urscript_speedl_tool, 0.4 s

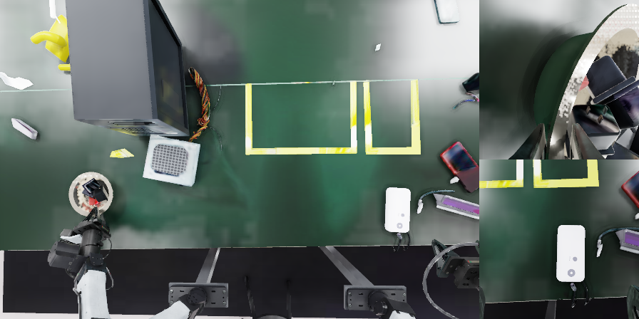R 495 637 -188, 0 86 51, 100 0 -1, 98. L -518 917 -164, -24 68 69, -25 -73 64, 19. Camera 962, -2 100 2, 100 2 0

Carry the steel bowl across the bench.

speedl(in_tool([0.000, 0.000, 0.000, 0.00, 0.00, 0.00]), a=5) # right
rq_move(0) # right
speedl(in_tool([-0.001, 0.001, 0.000, 0.00, 0.00, 0.00]), a=5) # left
rq_move(255) # left
